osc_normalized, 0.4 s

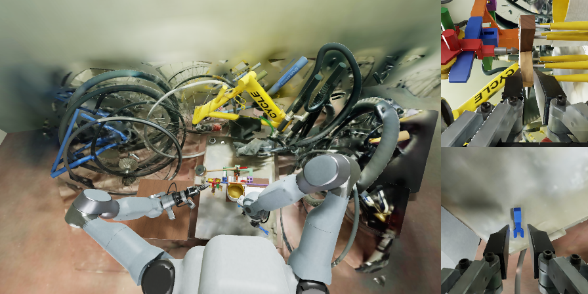R 213 -151 62, -15 -22 -96, 82 -57 0, 19. L 384 124 148, 44 -90 1, 3 0 -100, 12. Camera 79 34 1187, 46 3 -89, 5 -100 -1

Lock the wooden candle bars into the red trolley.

[0.000, 0.000, 0.000, 0.000, 0.000, 0.000, 0.60, -0.001, 0.004, 0.056, 0.000, 0.000, 0.000, 1.00]
